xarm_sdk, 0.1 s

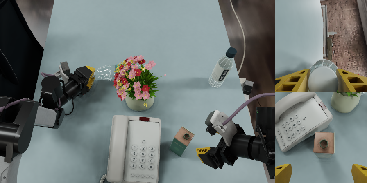R 248 -224 181, 41 60 -69, 82 -57 -1, 73. L 557 127 61, 75 -66 -8, 2 -11 99, 31. Camera 0 2 854, 52 -5 -86, -2 -100 4
right.set_servo_cartesian([248.3, -223.8, 181.5, -178.8, -46.5, 54.1])
right.set_gripper_position(662)
left.set_servo_cartesian([556.6, 127.4, 60.9, 94.9, -4.2, 48.3])
left.set_gripper_position(284)

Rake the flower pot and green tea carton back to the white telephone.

right.set_servo_cartesian([248.3, -223.9, 181.4, -178.7, -46.5, 54.1])
right.set_gripper_position(671)
left.set_servo_cartesian([565.9, 130.5, 63.8, 94.9, -4.2, 48.5])
left.set_gripper_position(0)
